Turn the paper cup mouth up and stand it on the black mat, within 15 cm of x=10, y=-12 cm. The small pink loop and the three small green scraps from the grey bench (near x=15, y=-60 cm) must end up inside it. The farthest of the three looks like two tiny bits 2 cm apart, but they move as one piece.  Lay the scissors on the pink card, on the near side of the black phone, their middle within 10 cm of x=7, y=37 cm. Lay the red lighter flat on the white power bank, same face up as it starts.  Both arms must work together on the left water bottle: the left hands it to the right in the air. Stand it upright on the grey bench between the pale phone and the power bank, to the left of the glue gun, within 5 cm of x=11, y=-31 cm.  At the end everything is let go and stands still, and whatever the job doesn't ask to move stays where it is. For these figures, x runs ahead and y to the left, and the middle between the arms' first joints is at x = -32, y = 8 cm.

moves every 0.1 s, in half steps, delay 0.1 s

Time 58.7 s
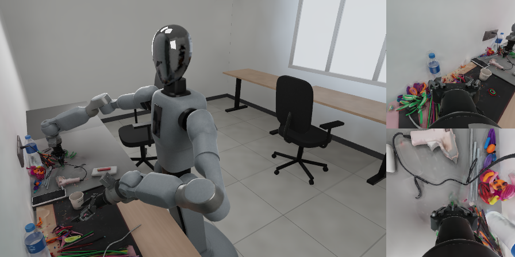C525 R285732596495599513405500468006e370624602 L379690444415553505506500600090e516625391

R504420489500500500495
R497434498
R495474504
R501496507
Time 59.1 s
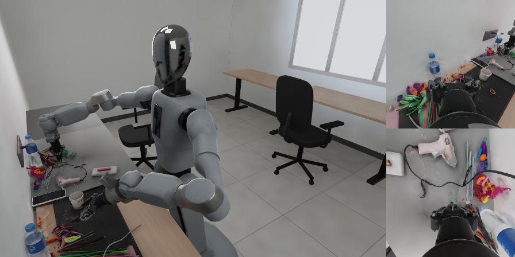C525 R286722593495599513406500467006e371621605 L379690444415553505506500600090e516625391

R500496509
R500496509
R500496509
R499498506
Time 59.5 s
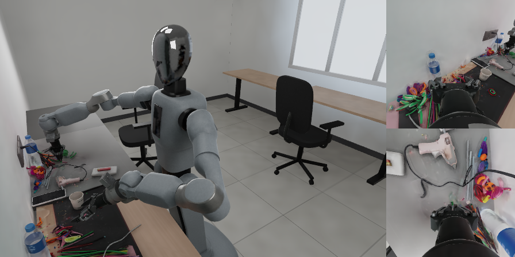C525 R286722594496599513405500468006e371621606 L379690444415553505506500600090e516625391

hold
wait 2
R508472490
R515444481
R534426443494498499495
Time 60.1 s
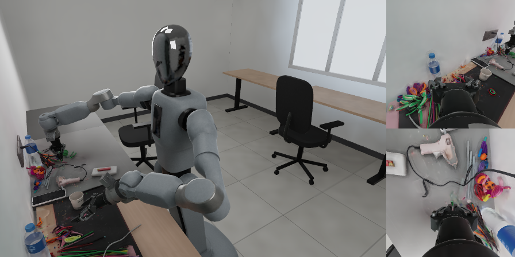C525 R287719594496599514405501469006e372620608 L379690444415553505506500600090e516625391

R553426413489498499495
R572454387486496497495
R581480378484496496495
R588496378482496495495
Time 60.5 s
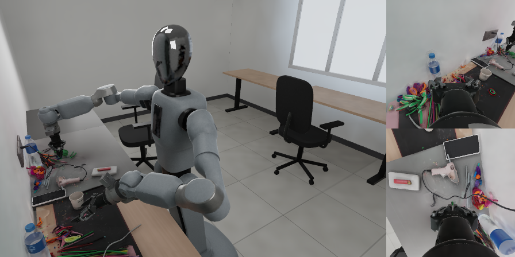C525 R301707573498600505405500469006e376615615 L379690444415553505506500600090e516625391

R589498380482496495495
R588500382485496494495
R589500380485496494495
R589500380482498495495
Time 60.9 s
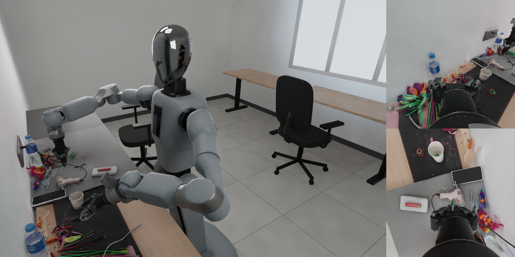C525 R316706553501600495405500469006e377616617 L379690444415553505506500600090e516625391

R590500379482496495495
R590500379483496493495
R591500372483496493495
R593500373483496493495
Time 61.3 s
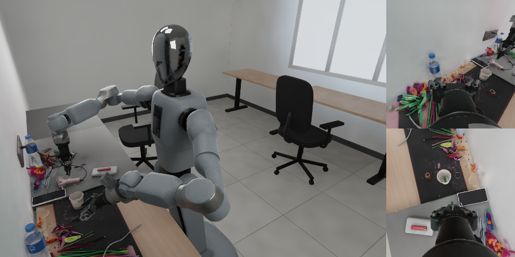C525 R332706530505598483405500470006e377618616 L379690444415553505506500600090e516625391

R595498374483496493495
R583526391487496495495
R571554409489494496495
R541578459e489520471
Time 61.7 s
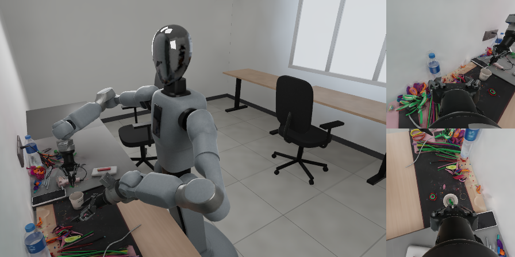C525 R348708507508596472405499469006e374620610 L379690444415553505506500600090e516625391

R521584482
R510580499501500498514
R511568497501500498510
R509540496501500498507
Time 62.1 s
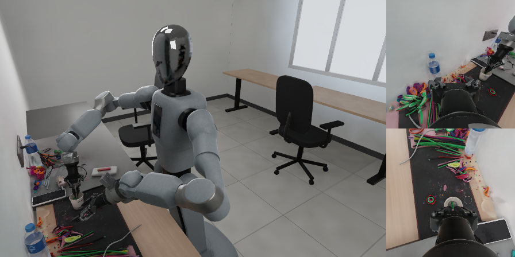C525 R351723504509595471405499468010e372624607 L379690444415553505506500600090e516625391

R509516496
R507502492
R507502492
R507502492
R507502492
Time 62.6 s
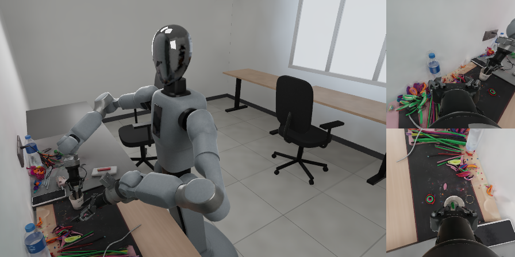C525 R351726504509595471405499469014e372626606 L379690444415553505506500600090e516625391

R505502496
R504502497
hold
hold
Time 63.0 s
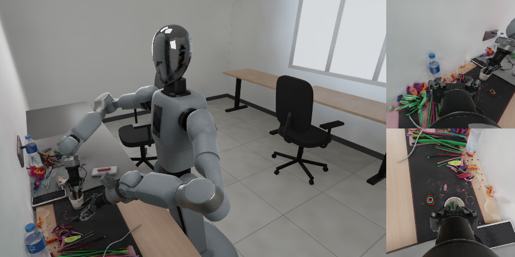C525 R352726503509595471405500468014e372626605 L379690444415553505506500600090e516625392

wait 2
R500478500 L491504488498488503500
R500454500 L482508474498478508500
R512426486497498501519 L470514463499466511500
R520412477496496500519 L461518446498456512500
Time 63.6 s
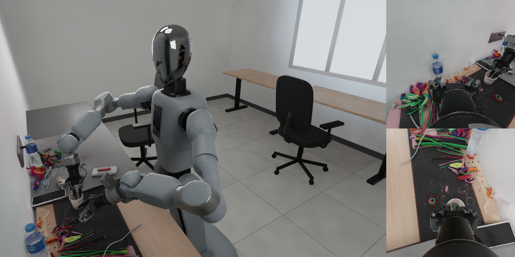C525 R353719502510595471405500468019e371623604 L375691438413548490490501599090e510631393

R549452449494492499514 L457520449497454514500
R563502436496492500500e471460454 L460522444497454514500e439582539
R556562453500492500500 L469518457499464511500e456568538
R527588472 L478516465501474507500
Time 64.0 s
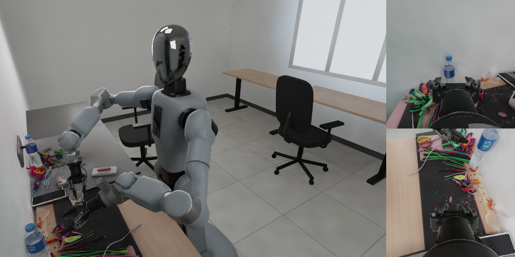C525 R364717490512594468407499463033e368619600 L367694429416539463460501592090e500642398

R509584491 L488508480498486503500
R506562494 L498506492
R498528495
R498510499
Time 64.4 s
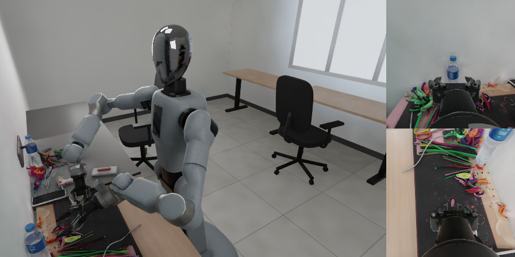C525 R365730489512594468407500463033e367623595 L365694427417537458455500589090e496646401

hold
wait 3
R498504499
R499508497
R501512498
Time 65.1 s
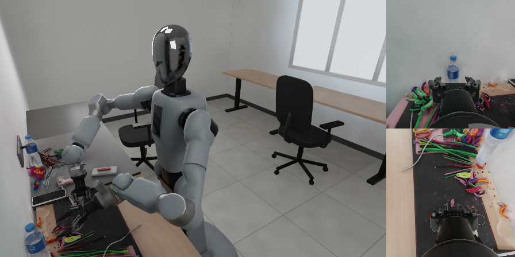C525 R365731489512594468407500463033e367624594 L365694426418537458454501589090e496647401

R502512497
R501512498e492486486
R499512497e490482485
R496508500
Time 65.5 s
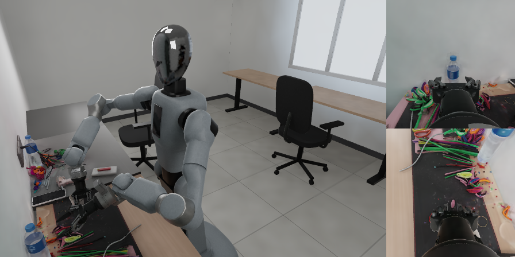C525 R366733488512594468407500463033e366624592 L365694426418537458454501589090e496647401

R499506497
R502508497
R504508497
R503508499e493484487
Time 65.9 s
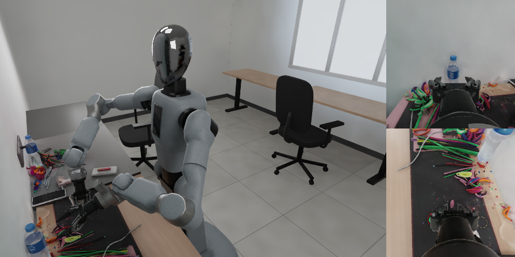C525 R365735487512594468407499463033e365623591 L365694426418537458454501589090e496647401

R501510498e491480483
R499508502
R500500500
R500500500
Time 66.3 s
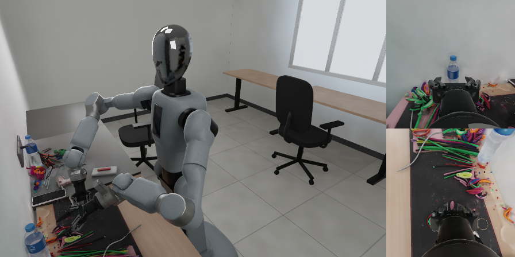C525 R365735486512594468407499463033e364620589 L365694426418537458454501589090e496647401

hold
hold
R499502502498500499467
R499502502498500499467
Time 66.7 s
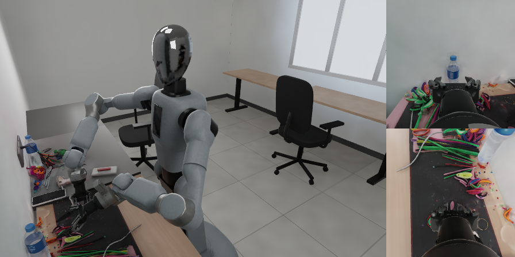C525 R366735486512594468407499463028e364620588 L365694426418537458454501589090e496647401

R498502503500500500478
R500500504500500500488
R493462517500500500488e498462515
R489426528500500500488e501440535
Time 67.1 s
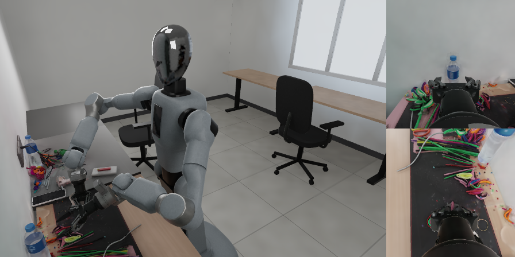C525 R366734487513594468407500463013e364619589 L365694426418537458454501589090e496647401

R487438516
R496476503
R505498503
hold
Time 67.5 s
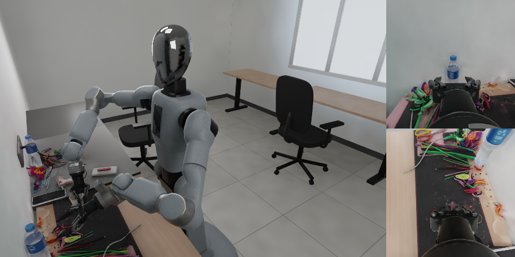C525 R364726489512594468407499463013e364613592 L365694426418537458454501589090e496647401

hold
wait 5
R492472507
R485446515
R459418532504502505490
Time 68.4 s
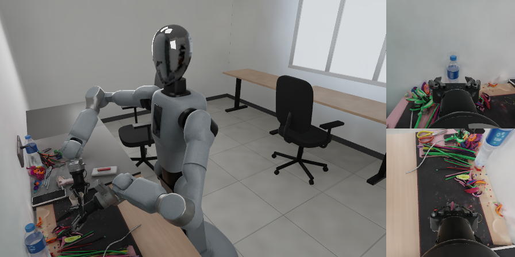C525 R364723490513594468407500462013e365611594 L365694426418537458454501589090e496647401

R446402548509502505490
R433448559514502508490 L476512486
R427504565519502511490 L450522475
R459556546514502503490 L428530458
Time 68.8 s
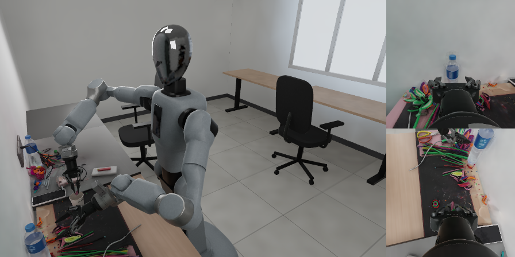C525 R354710501510596475407500463013e366603599 L362697426417538458455500589090e494647402

R484572512 L416532449
R504578500503498499514e488518468 L435526452499498502492e474522522
R504568500502498501511e490514469 L456516460499498502492e486520517
R499536497502498501509 L481514480501498498460
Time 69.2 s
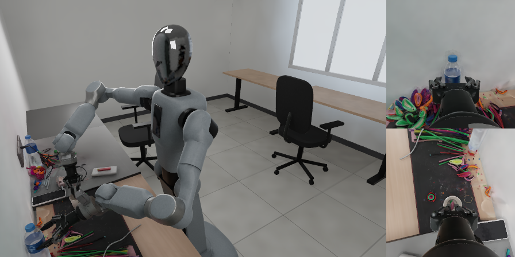C525 R350722505508597478407500464017e365605597 L348702419417537458455500589087e488650405

R503514499 L492506493501500498461
R501502494 L498498499500500500472
R501502494 L499498497499500502485
R501502494 L499498497499500502485
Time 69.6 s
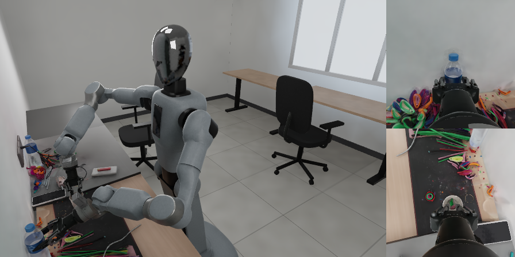C525 R350725505508597479407500464023e365606595 L347703417417538458455500589062e487651406

R503502495 L499498497500500500485
L499498497
hold
hold
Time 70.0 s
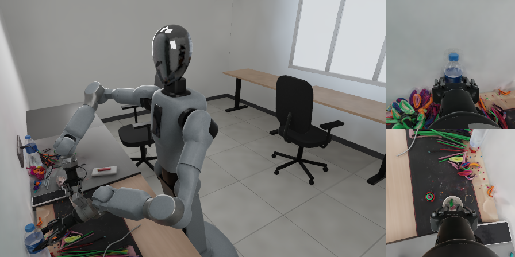C525 R350726504509597479407500463023e364606594 L347703417417537458455500589062e487651406

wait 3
R498472499 L504476505
R498444499 L509452509
R496414495484510500540 L504426543501510503490
R494402499468520500540 L499412575502520505490
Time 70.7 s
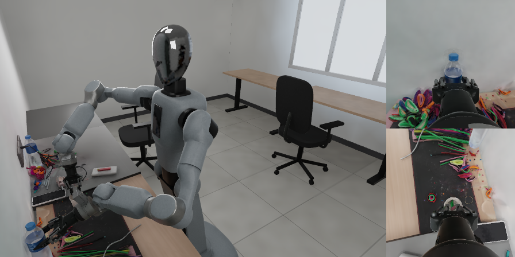C525 R351719503509597478407500464028e366604597 L349699418418539458455501589062e488649405

R496418500455528498540 L491430612503534504490e510496494
R500434496449532497540 L483450637501542503490e503506502
R503450504449532497528 L483466646501544503490
R505452503449532497515 L483470646502544501490
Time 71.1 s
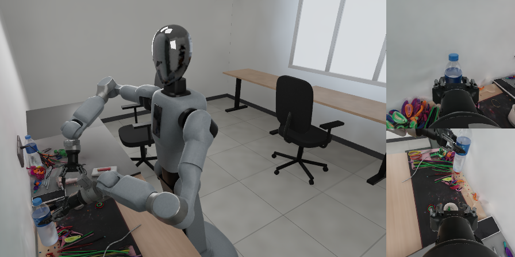C525 R350703500502584447402493484082e377605618 L347688440410538479478501597062e489647403

R504452505448532494500 L481464642501544503490
R504452505450532495500 L480460640501544503490e473506512
R500454504452532496500 L483470626501540503490e474512518
R507458504453530494500 L486472609503534504490
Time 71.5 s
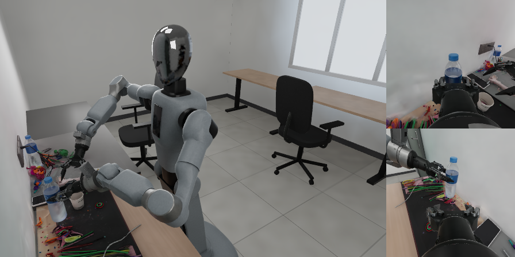C525 R349690498486554417401494513091e391606633 L343682472408538512513500599062e484646405

R505472507465524497500 L490482577500524500490
R506484510477518496500 L489480558499518502490
R503490506488508498500 L492486530501510503490
R502500508 L498494512e497508505
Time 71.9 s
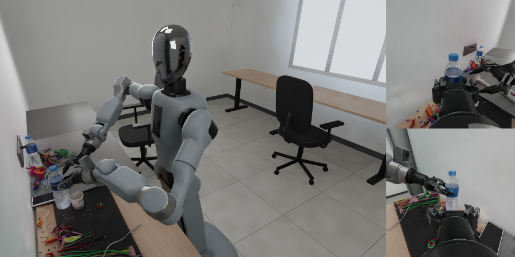C525 R350685498477538410403500525091e395606636 L342680483411538524526500597062e480646406

R499500506 L498494503e502508505
R498502508 L500494504
R496502507 L499494506
R497502505 L499494506
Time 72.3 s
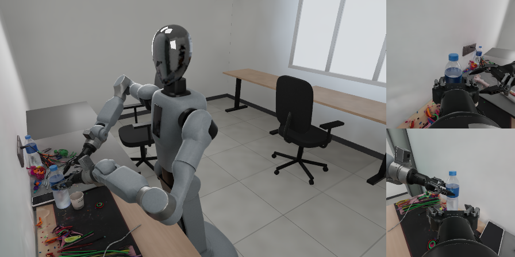C525 R350685498477538410403500525091e395606636 L342680483410538524526500597062e480646406

L499494506
L500496504
hold
hold
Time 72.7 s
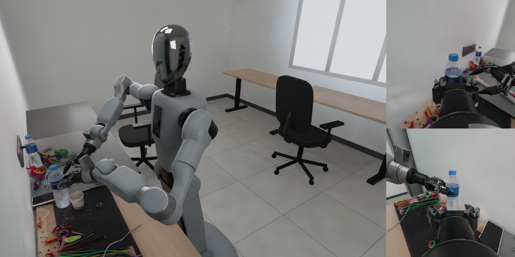C525 R350685498476538410403500526091e394606635 L341679483410537524526500596062e480647407

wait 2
R494510474
R486520447
R485530412
R482536401
R487528420500498500491
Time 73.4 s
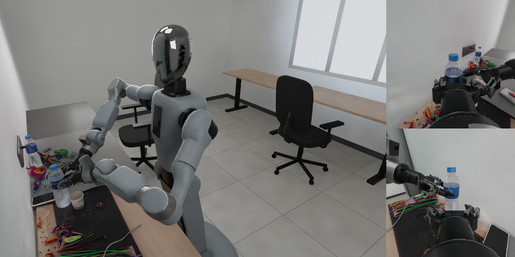C525 R346689488476538411404500526091e386609628 L342679484410537524526500596062e480647407

R492518445500498500491
R496508470500500500460
R500500484498500499461e495514493
R501496489498500499471e500510500
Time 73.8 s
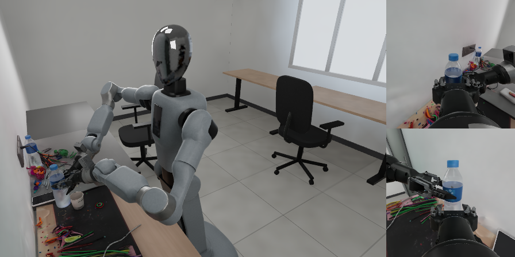C525 R344693479476538411404500526062e379612620 L342679483410537524526500596062e480647407

R502496492500500500484
R503496495500500500484
R503496495499498502484
R503496495
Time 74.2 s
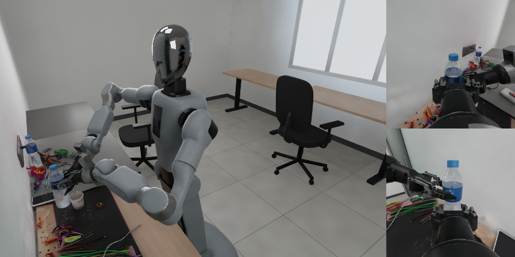C525 R344693479476538411404500526062e379613620 L341679483410537524526500597062e480647407

R503498495
R503498495
R503498495
R503498495
R502498497
R504498497 L501500503501500498532
R504498497 L503500502501500498532
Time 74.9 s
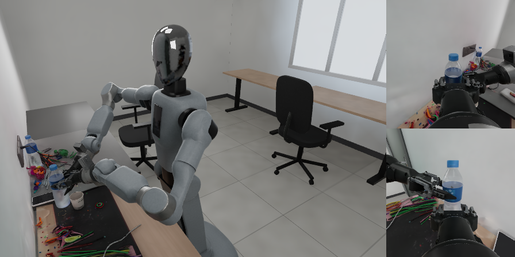C525 R344693479476538411403500526062e379613620 L341679483410537524526500597064e480647407

L505500498498500499525
L506506485497498498508
L526494482
L547484478
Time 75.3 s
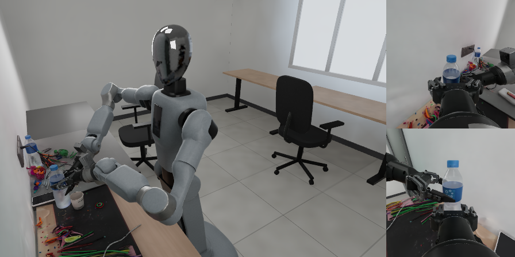C525 R345693478477538410403500525062e379613619 L343678484411537525527500596092e481646406

L577474465
L598470456
R492500530500504500490 L597480437
R487500557 L587486429e621472471
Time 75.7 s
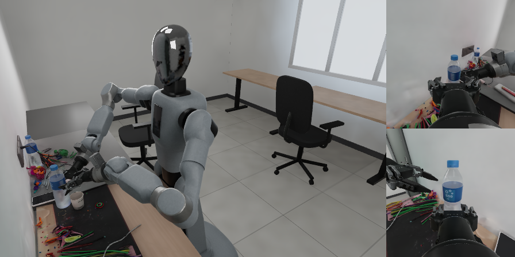C525 R345693479476538410403500525062e380613621 L358672476410537524526500596092e496641399

R479504603501506498490 L564496435e600480485
R477506629501508498490 L546500450
R471508646503510499490 L522500473
R474508646503508499490 L508504486
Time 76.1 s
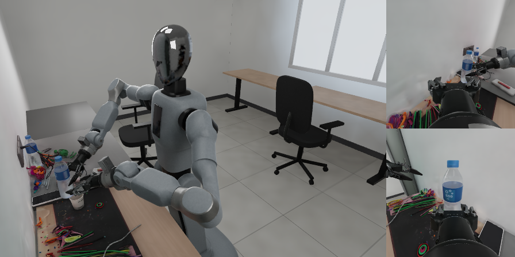C525 R341692498474537411404501528062e389609631 L370670465411537525527500596092e513637395

R470514646502510501490 L502506497
R469520647502510501490 L501506494
R477560620503506499490 L501506494
R480596594503506499490 L501506494
